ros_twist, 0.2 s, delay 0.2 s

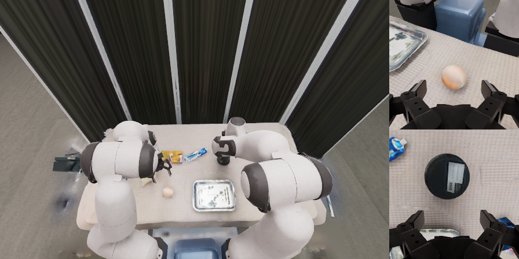R 488 -205 138, 1 -1 -100, 5 -100 1, 85. L 355 188 100, -65 -36 -67, -48 88 0, 85. Camera -84 -8 1099, 63 1 -78, 1 -100 0

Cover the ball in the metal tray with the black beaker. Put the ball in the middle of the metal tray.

right_twist: {linear: {x: 0.000, y: 0.000, z: 0.000}, angular: {x: 0.00, y: 0.00, z: 0.02}}
right_gripper: {position: 0.085}
left_twist: {linear: {x: 0.003, y: -0.001, z: -0.005}, angular: {x: -0.01, y: 0.01, z: 0.00}}
left_gripper: {position: 0.085}
